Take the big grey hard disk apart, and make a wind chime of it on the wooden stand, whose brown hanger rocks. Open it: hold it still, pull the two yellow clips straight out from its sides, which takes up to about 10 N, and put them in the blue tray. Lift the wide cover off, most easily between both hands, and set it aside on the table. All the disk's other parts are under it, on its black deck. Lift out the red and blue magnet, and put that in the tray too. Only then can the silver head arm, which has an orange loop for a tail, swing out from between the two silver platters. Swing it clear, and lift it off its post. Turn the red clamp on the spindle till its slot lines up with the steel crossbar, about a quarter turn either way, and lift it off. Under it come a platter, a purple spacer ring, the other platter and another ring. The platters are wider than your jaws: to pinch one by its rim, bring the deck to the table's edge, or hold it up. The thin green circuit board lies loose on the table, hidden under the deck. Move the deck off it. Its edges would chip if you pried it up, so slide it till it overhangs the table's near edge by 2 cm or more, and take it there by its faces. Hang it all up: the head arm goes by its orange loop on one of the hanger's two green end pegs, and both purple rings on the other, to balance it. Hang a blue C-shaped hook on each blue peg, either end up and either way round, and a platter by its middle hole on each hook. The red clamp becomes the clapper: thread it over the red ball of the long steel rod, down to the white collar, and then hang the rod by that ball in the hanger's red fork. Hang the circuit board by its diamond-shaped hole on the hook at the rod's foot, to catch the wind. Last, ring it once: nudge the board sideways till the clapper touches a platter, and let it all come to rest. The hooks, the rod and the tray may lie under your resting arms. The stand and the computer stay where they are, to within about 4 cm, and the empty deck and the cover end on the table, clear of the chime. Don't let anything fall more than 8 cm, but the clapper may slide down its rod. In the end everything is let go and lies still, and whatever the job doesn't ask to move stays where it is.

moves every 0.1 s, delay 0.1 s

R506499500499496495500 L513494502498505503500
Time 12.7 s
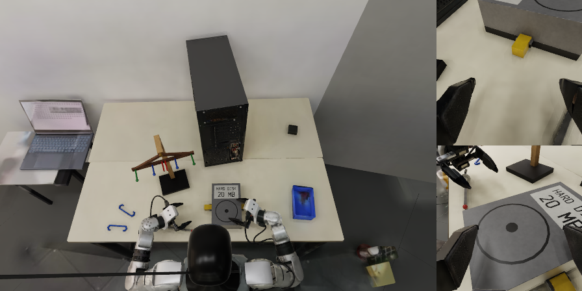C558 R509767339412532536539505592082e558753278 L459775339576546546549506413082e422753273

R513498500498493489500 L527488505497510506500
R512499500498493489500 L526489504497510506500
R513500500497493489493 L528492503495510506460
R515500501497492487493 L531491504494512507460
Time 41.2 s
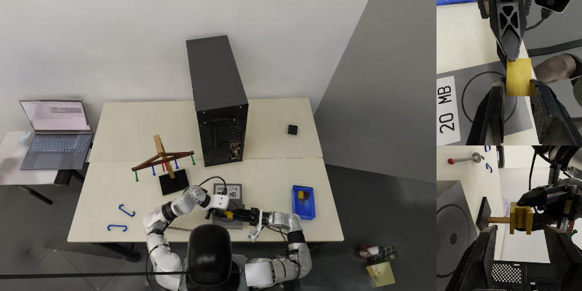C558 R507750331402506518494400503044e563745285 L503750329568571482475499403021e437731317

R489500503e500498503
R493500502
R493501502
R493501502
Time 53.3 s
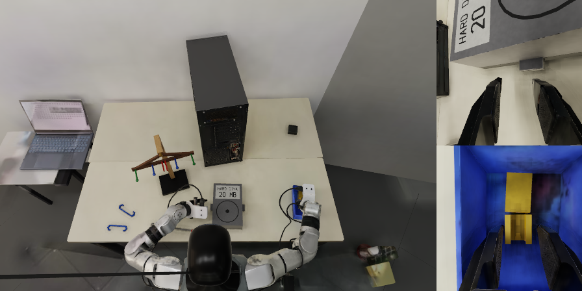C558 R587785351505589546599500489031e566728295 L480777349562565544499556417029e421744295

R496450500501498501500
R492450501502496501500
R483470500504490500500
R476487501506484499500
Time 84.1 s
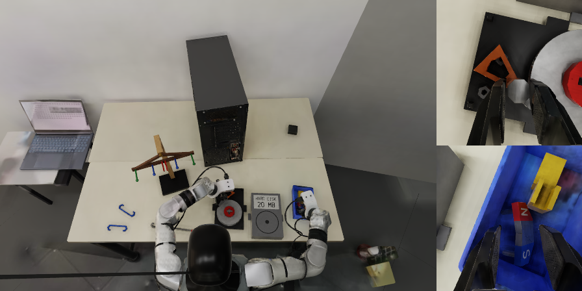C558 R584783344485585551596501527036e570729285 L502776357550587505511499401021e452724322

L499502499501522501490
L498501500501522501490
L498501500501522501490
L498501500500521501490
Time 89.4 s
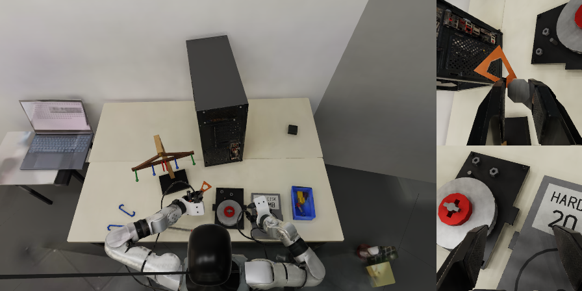C558 R526770338469571564593509536062e568737279 L475750350558547567514575435021e414712294

R458498485505497497500 L489481493514498493490
R459498483505497496500 L489482492514497493490
R460498480505497495500 L488483491514497494490
R473498485503497497500 L484480489515496493490
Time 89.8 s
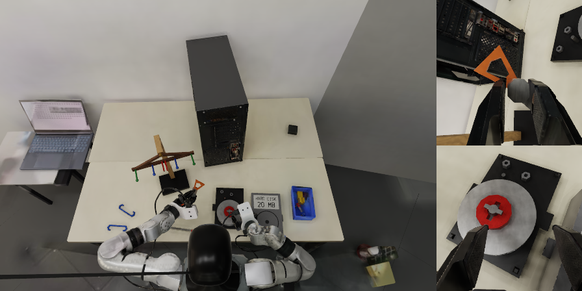C558 R511770334471567568592501538062e564744284 L469743348556530577524583449021e412710286

R488499491 L480477488517495491490
R497499497 L478476487518494490490
R497497499 L478476487518495490490
R497497499 L475478487517494490490
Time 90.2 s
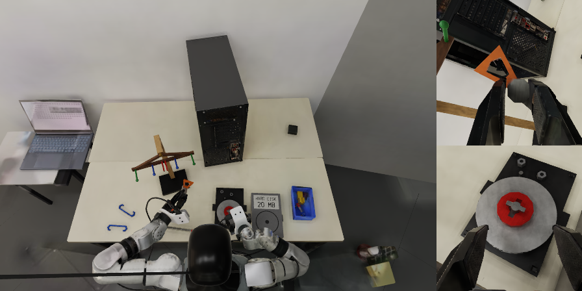C558 R509770332471568568592499540062e562747286 L460734345550507586538588471021e412706277

R497497499 L473479487516493490490
R497497500 L470483487515492490490
R498498500 L469484487515492490490
L467488487515491490490
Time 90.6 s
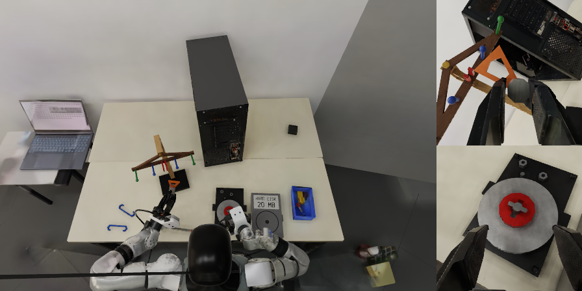C558 R508770332471567568592500540062e562747286 L451726342541485590549587492021e413703273

L465489487514490490490
L466494488512491491490
L469498490510492492490
L474501492508493493490
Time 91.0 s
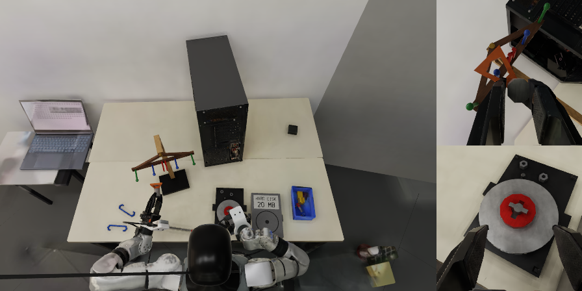C558 R508770332470567568592500540062e562746286 L437720339525461589560578517021e413704272

L485503494504496496490
L488505495502496497490
L488506496502496498490
L487507496502496497490
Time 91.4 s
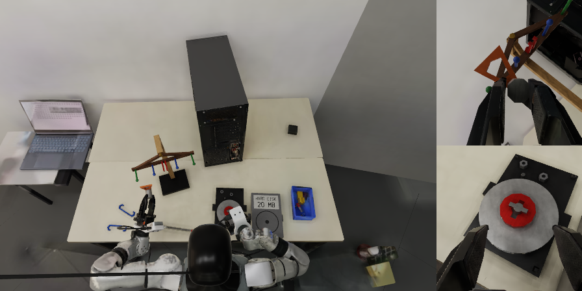C558 R508770332470567568592500540062e562747286 L433719338519454587562574526021e412705274

L489506496501497498490
L490506496500497498490
L491506496500498498490
L491507496501498498490
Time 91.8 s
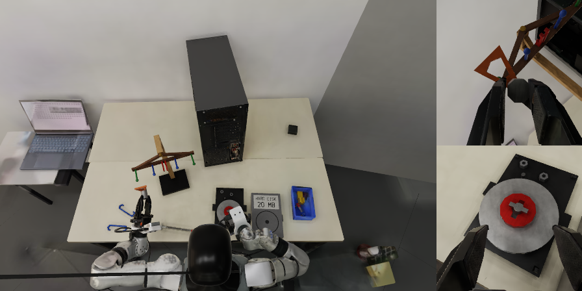C558 R508770332470567568592500540062e562747286 L428719337513449585564570532021e412706275

L492507496501498499490
L495506497
L497506498
L499506498
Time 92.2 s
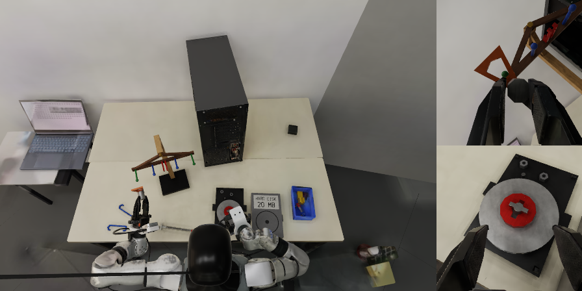C558 R508770332470567568592500540062e562747286 L426720337510447584564568536021e411707276

L500506498
L500506498
L500506498
L500504498
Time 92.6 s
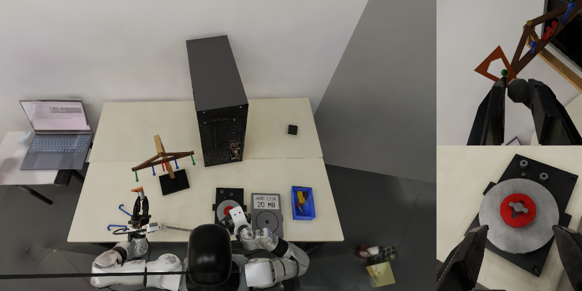C558 R508770332470567568592500540062e562747286 L426720336510448584564569535021e411707276

L500502499
hold
hold
hold
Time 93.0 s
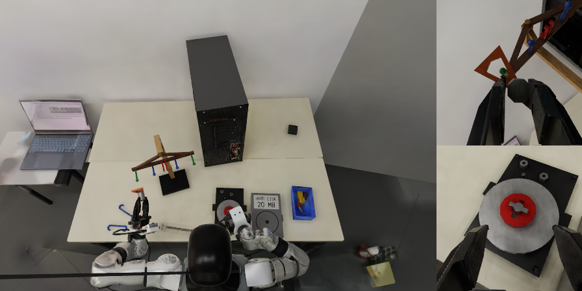C558 R508770332470567568592500540062e561748287 L426721336511448585564569534021e411707276

R497507506501502500500 L499499507501500500490
R493515511501504499500 L497498514502500501490
R495517515501504498500 L495497519
R498515515501503497500 L492497519
R499513514 L492497519
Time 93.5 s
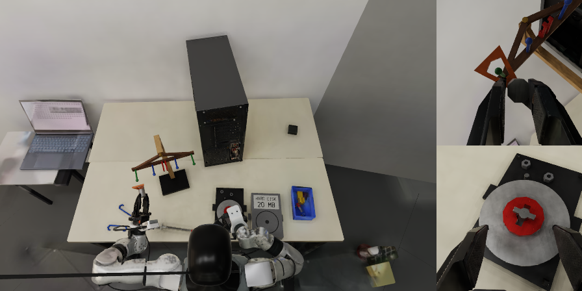C558 R506775335473567569593500537062e557751288 L426721341512448584563570534021e411709278

R497512513 L492497518
R499508510 L494496513
R500504506 L495496511
R500501503 L495496511
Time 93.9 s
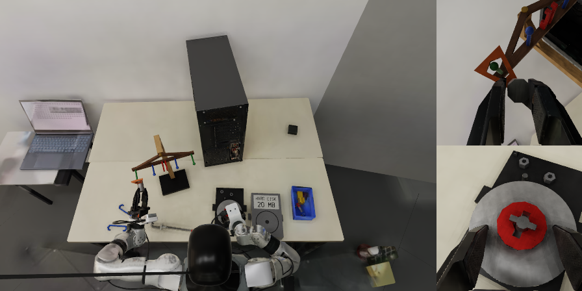C558 R505778338474567569593499536062e556753289 L424722346512448585563570534021e411711281

L496496511
L495495510
L497495507
L497498505
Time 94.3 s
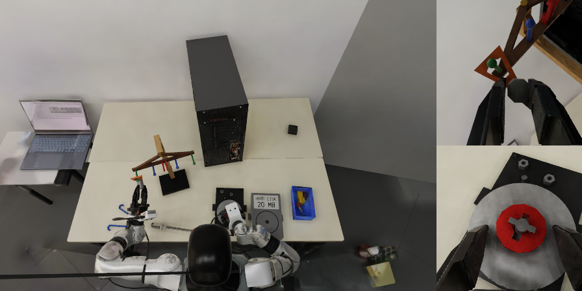C558 R505778339474567570593499536062e555753289 L423722349512449585563570534021e411712282

L498500505
L498501505
R501500500500500500460 L497499503
R501500500500500500460 L498498501
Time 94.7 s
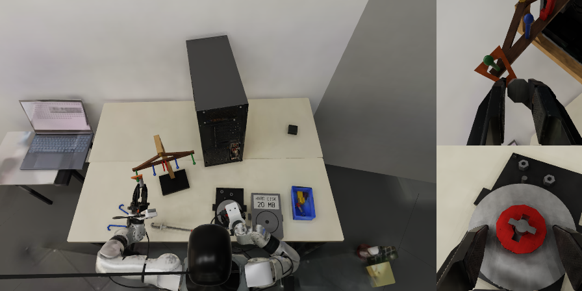C558 R505778339474567570593499536047e555753289 L423723350512448585563570534021e411713284

R500500499500499500460 L498497501
R500500499499499500460 L499497501
R500500499499500500460 L499497501
R500500500500500500460 L499497501
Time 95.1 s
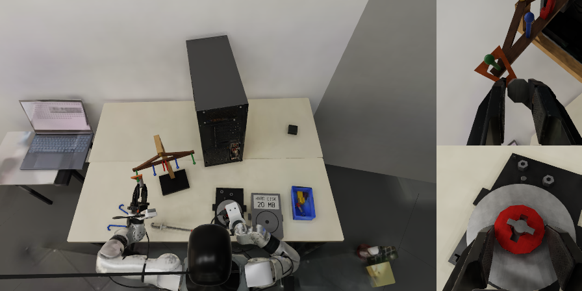C558 R505778339474567570593499536046e556752289 L423723350512448585563570534021e411713284

L499498501
L499498501
hold
hold
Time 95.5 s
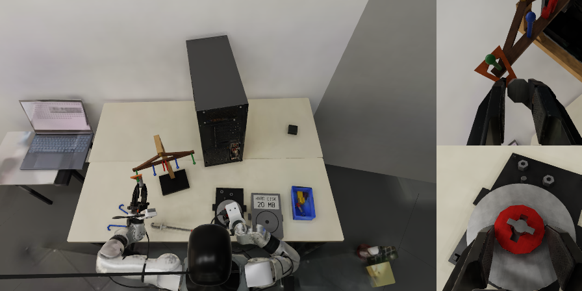C558 R505778339474567570593499536046e556752289 L422723350512448584563570535021e411713284

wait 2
L500499500500500500518
L500499500500500500518
L500500500500500500515
hold
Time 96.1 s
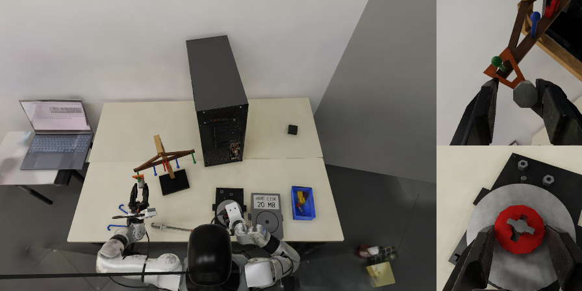C558 R505778339474567570593499536046e556752289 L422722350511447584563569535037e411713284

hold
hold
hold
R500500499500492500490 L498503485
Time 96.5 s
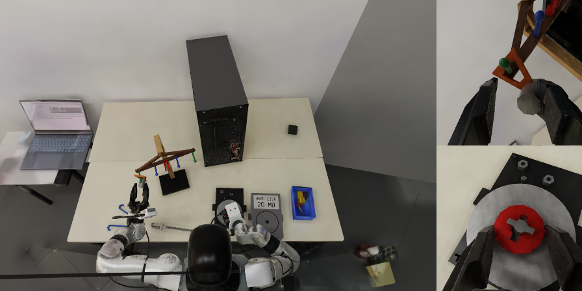C558 R505778339474567570593499536046e556752289 L422722350511447584563569535038e411712283

R500500499500485500490 L496506471
R500500500500480499490 L499513468495504502500
R499500500500479499490 L503518473490506504500
R499500500500478500490 L504520486484508506500
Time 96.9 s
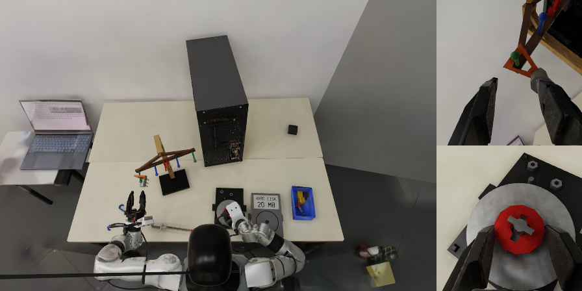C558 R505778339462567564586499552046e560748289 L420724342512449585561571534038e411711280

R500500500500478500490 L506522496480509507500
R500500500499478500490 L506524502478510507500
R500500500500479500490 L503524502478509508500
R499500500500479500490 L501524501479508507500
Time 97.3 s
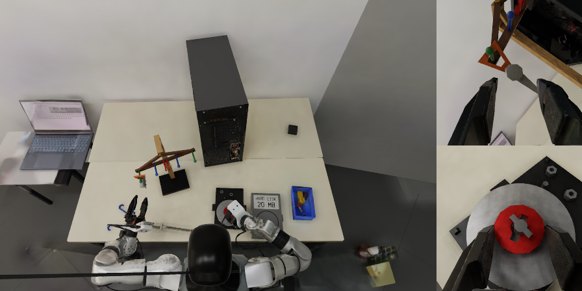C558 R505778339445567550567499575046e564741290 L423732340528474592556582507038e411707277

R500500500500478500490 L501523500479508507500
R500500500500478500490 L502523499479508508500
R500500500500478500490 L501523499479507508500
R500500500501478500490 L501523498479507508494
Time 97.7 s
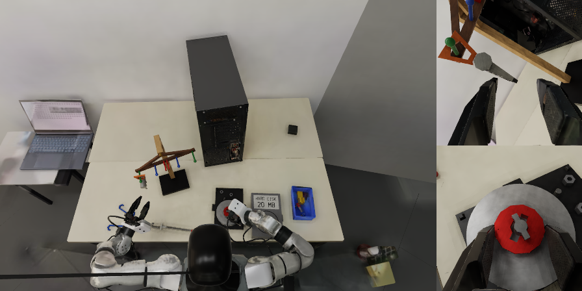C558 R505778339433567534545499589046e564738292 L424739341539500592546586480038e412706275

R501500500501479500490 L501523497480507508494
R501500500501479499490 L500522496480507508500
R501500501500478499490 L500523496480507508500
R501500501500478500490 L500522495479507508500
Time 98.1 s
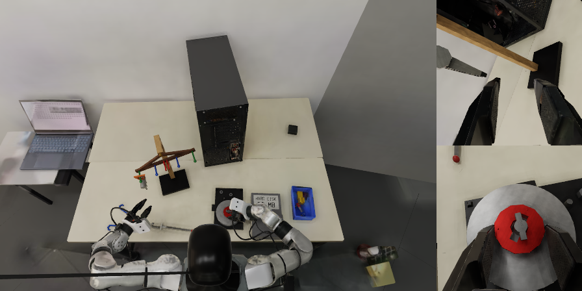C558 R505778339427567516520499598046e563737296 L425747340547527584534582455032e412705275

R501500501500478500490 L501522494479507508500
R501500501501479500490 L501522493480506508500
R501500501501479500490 L500521493480506509500
R501500501501479500490 L502521493480506509500
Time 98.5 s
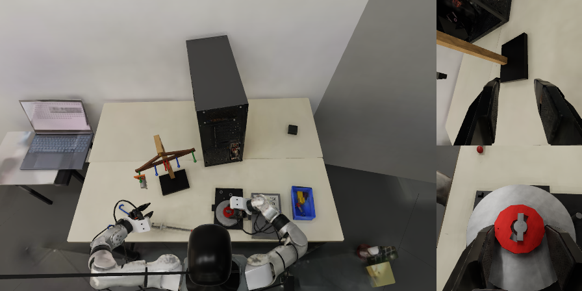C558 R505778339425566496494499600046e559737301 L426755337550552569520571433032e412705275

R501500501501478499490 L504520493480507508500
R502500501501478499490 L505520492480507507500
R502500501501479500490 L505520492479506508500
R502500501501486500490 L507519491479506508500
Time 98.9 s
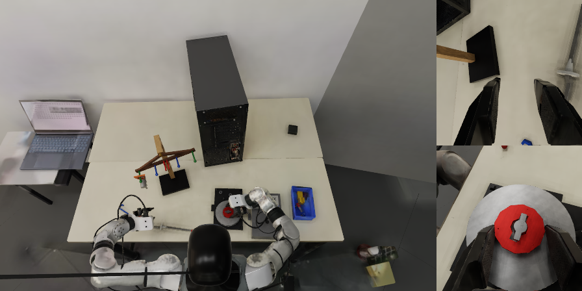C558 R504778339429566476468499595046e554738307 L427763334549572549506553416032e412706277

R503500502502494500490 L508519491479506508500
R502500502 L509518490480506508500
R502500502 L509517490480505508500
R502500502e502491503 L510515489480505508500
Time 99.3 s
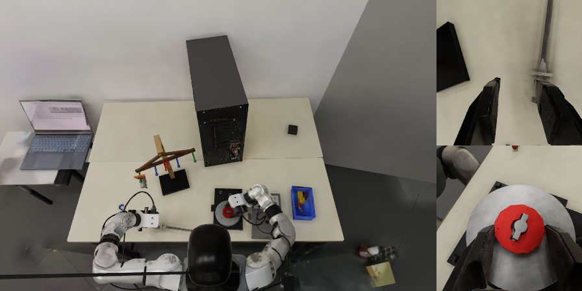C558 R504778339429565473463498593046e552738309 L431769331545586526496531405032e411708280

R502500502e502490504 L509512490482505508500
R502500501 L507509492486504507500
R502500502 L506507494489503505500
R502500502 L506505495491503504500
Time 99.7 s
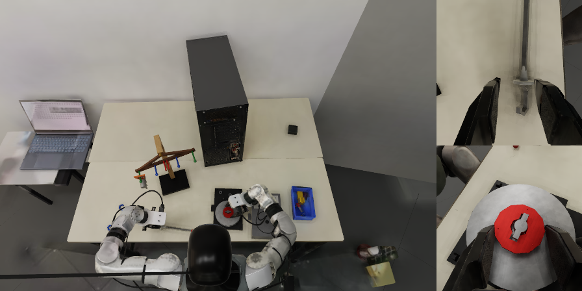C558 R505778339430566473462498592046e552737309 L434772328539592508490514401032e411710283

R502500502 L506504496492503504500
R502500502 L506504497493503504500
R502500502 L506504497493503504500
R502500502 L505503497494502503500
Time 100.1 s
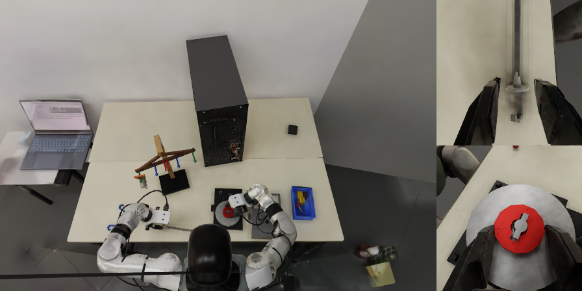C558 R505778339430566473462497592046e552736309 L436775327535594497486502401032e411712287

R502500502e500494503 L502501499497501502500
R502500502e500494503
R502500502
R502500502
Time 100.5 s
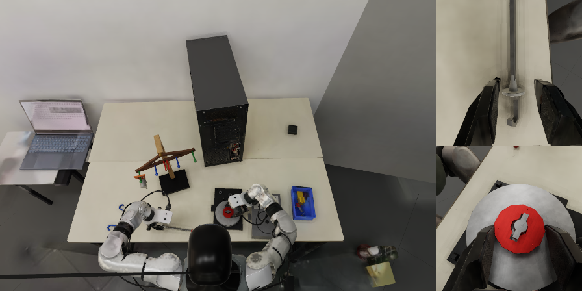C558 R505778339430566473462497592046e553735310 L437775326534594494487499401032e412713288

R502500502
R502500502
R502500502
R502500502
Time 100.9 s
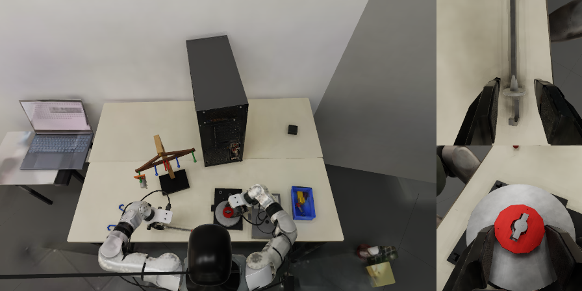C558 R505778339430566473462497592046e553735310 L437775326534594494486499401032e412713288

R502500502
R502497502 L505511500
R501494503 L509521500500499500500
R501490502 L509526499
R501486503 L506524498
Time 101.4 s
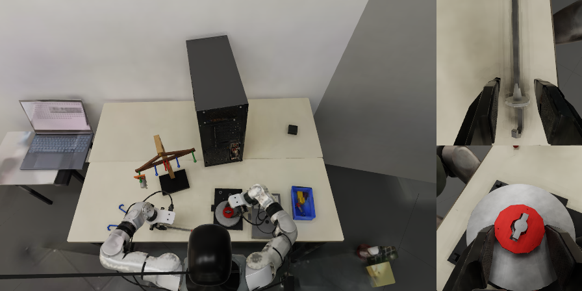C558 R505778339431567473462499593046e553734310 L440780327534594494485499401032e412715290

R500482504 L504521497
R498479506 L504520497
R498483506 L501513497
R498487506502500502490 L499507498
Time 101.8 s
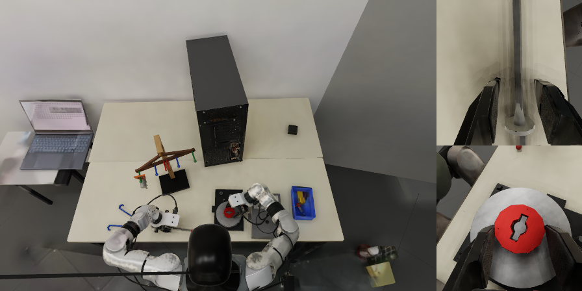C558 R505775338432567471462501593046e554733310 L443786326534594494485499401032e412718292

R498489506503500502490 L497503498499498501468
R498489507503500502490 L497503498499499501468
R498490507503501502490 L498503498499499500482
R498490507503501502490 L498502498499499500493
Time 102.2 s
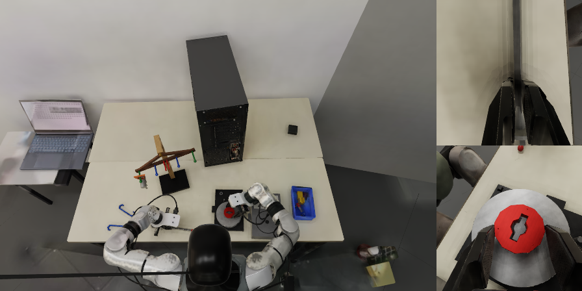C558 R506774338432567471462501592046e554733310 L442786326534594494485499401007e412718292

R498492506502501502490 L498502498499499500494
R498494504 L498502498499499500494
R499497503 L498495498
L498487498
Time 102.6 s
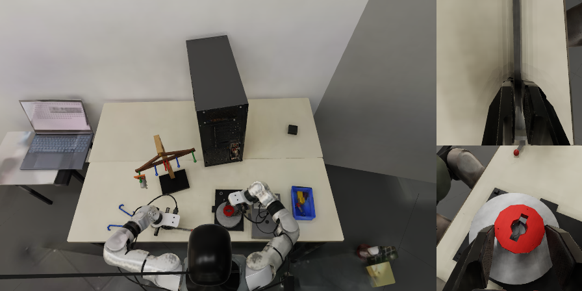C558 R505772339431567472462499592046e554732310 L442786326534594495486500401007e412718292

L500482498
Re501493502 L504481500
Re501493502 L504484501
R501502498 L503489501
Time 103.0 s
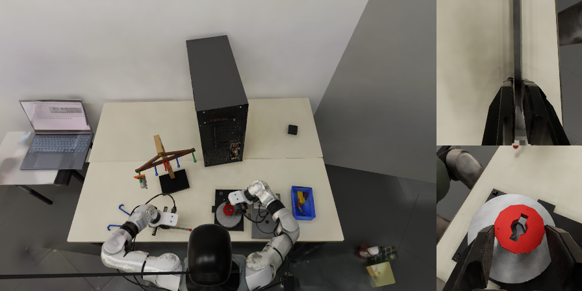C558 R505771340431567473462498592046e554731310 L441781326533594494487499401007e412716290

R501503498 L503490502
L502490502
L502488502
L502488501
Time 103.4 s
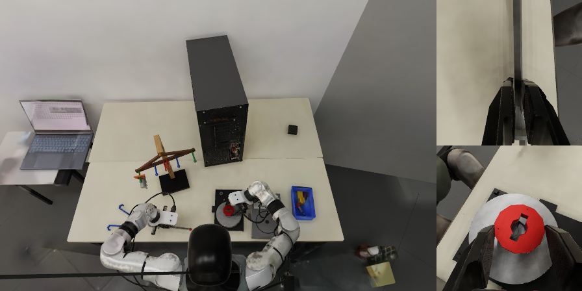C558 R505772339431567472462499592046e554730311 L441779326533594494487498401007e412714290

L503488501
L503491502
L503494502
L502496502
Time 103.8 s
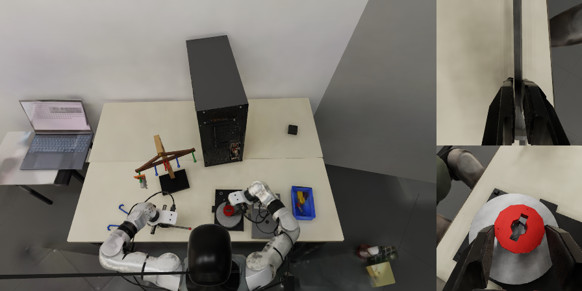C558 R505772339431567472462499592046e554730311 L441776326533594494487498401007e412713289

L502497502
L502497502
L502497502
L502497501
L501498501
hold
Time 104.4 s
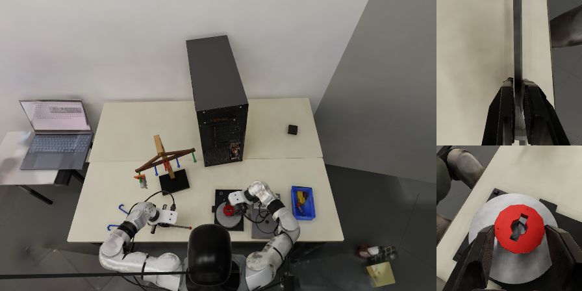C558 R505772340431567472462499592046e555730310 L441776326534594495487499401007e412713289

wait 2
R500495499501508501490 L506496503504496495494
R499490498501516501490 L512493507508492489494
R494477497499519502490 L516491508510490485494
R488467498499518502490 L517491508510490483494
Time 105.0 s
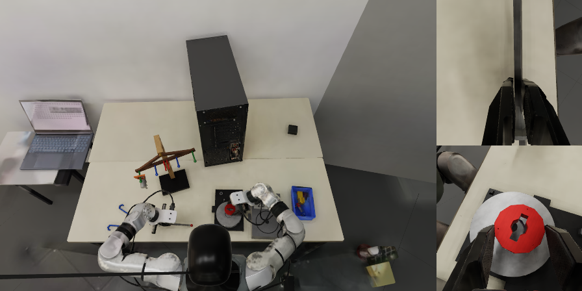C558 R506770340428567482474498597046e558727308 L443774327541591502493506400007e411712287

R490474499499511501490 L512493505507493488494
R490473499499508501490 L511494504506495490494
R490468502499508501490 L510495504505494491494
R489460503499509500490 L510495504505493490494
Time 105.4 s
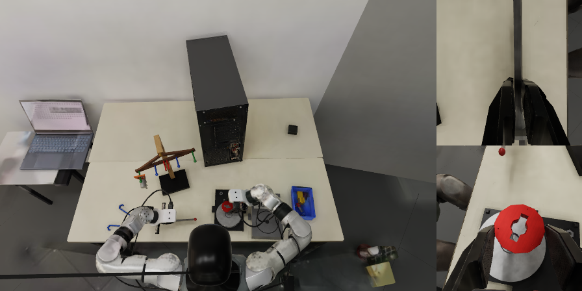C558 R503758340426567494490498600046e561720305 L448771330554583516504517402007e411711284

R492473501499507500490 L507498502503495492494
R493474501498507500490 L508497502504495492494
R493470502499508500490 L508496503505494491494
R491461504499509500490 L510495503506493490494
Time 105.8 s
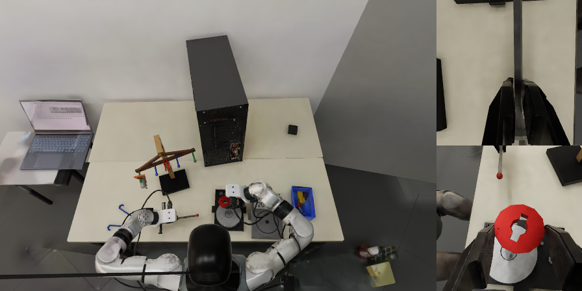C558 R500746341426567501499498600046e561715306 L451769332560576526513522403007e411711283

R495475502499507500490 L507497501504495492494
R494475502498507500490 L507497502504495492494
R492470503498508500490 L508496503504494491494
R491461505499510500490 L510495503505493489494
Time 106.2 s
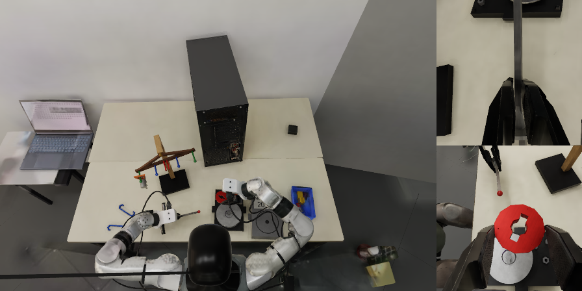C558 R497735342426567507507498600046e559709307 L453767334565567535522527406007e411711282

R495475504498508500490 L507497501503495492494
R496476504498508500490 L507497502504495492494
R494470505498509500490 L508496503505494491494
R491462505499510500490 L510495503505493489494
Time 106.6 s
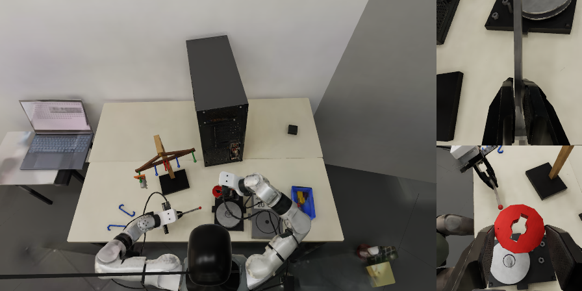C558 R494724343428568514516498599046e555704309 L456765335569558543531530410007e411711282

R495476505498508500490e487490507 L508497501503495492494
R500491504498505500490 L510496502505493490494
R502499504 L513494504507491487494
R502500504 L516492505509490484494
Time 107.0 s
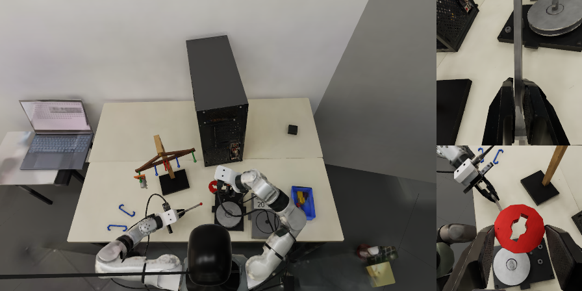C558 R493717343428568517522499598046e551700310 L459763337571545554544532416007e411713283

R502501504 L516490505510490484494
R501501504 L516490505510490484494
R501501503 L516490505511490483494
L516490504511490483494
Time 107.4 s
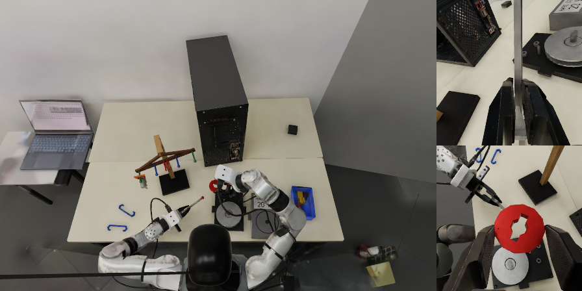C558 R493717344429568518523499597046e551700310 L465759341569523568561532427007e411720285

L514490505511490484494
L513489505511490485494
L514489506511490485494
L514489505511490485494
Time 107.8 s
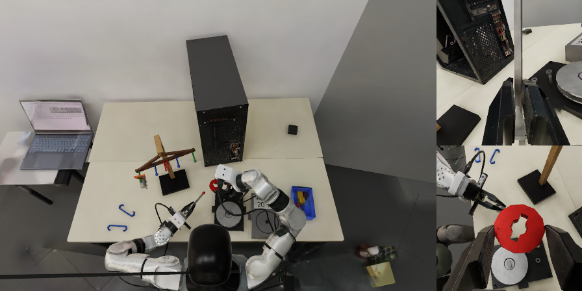C558 R493717344429568518524499597046e551700311 L470755343562500579576527441007e413730289

L513489505511490485494
L513489505511490485494e515536502
L513489505512490485494e518537502
L508492503508493491494
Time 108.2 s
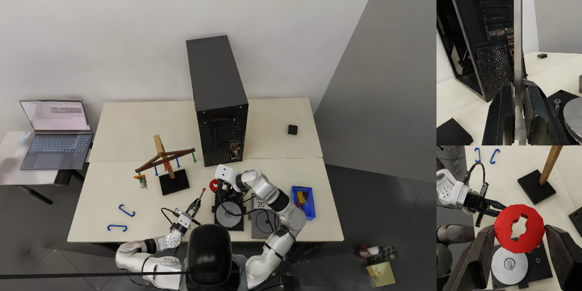C558 R493717344429568518523499597046e551700311 L475752346548479585588516454007e417741291

L507492502508494493494
L508494501507494492494
L511494501507495491494
L506496499505497495494
